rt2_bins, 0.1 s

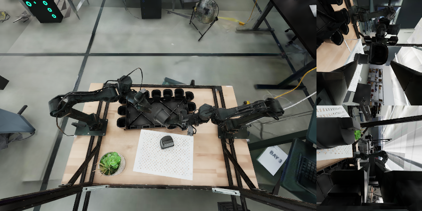R -46 -36 291, -17 98 -13, 6 14 99, 11. L 33 73 284, -54 -83 -13, -9 -10 99, 78. Camera -257 21 941, 43 1 -90, 2 -100 0

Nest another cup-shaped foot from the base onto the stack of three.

0 123 128 133 116 148 121 255 127 140 119 148 123 138 1
